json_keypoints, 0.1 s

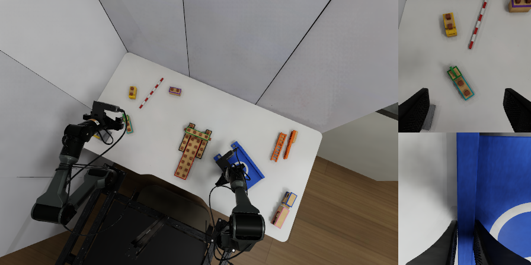R 246 -211 27, 1 0 -100, 87 -50 1, 14. L 248 364 237, 52 9 -85, 16 -99 -1, 77. Camera 153 -96 1151, 20 10 -97, 42 -91 0
{"right": {"points": [245.3, -210.8, 147.3, 231.5, -202.4, 27.2, 260.9, -219.3, 27.5]}, "left": {"points": [186.0, 352.8, 338.8, 255.9, 315.9, 236.4, 240.6, 411.5, 237.3]}}

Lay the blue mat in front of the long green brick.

{"right": {"points": [249.2, -209.6, 149.1, 228.6, -197.9, 29.1, 270.7, -221.4, 29.2]}, "left": {"points": [186.0, 352.9, 338.8, 255.9, 315.5, 236.3, 240.5, 412.0, 237.3]}}
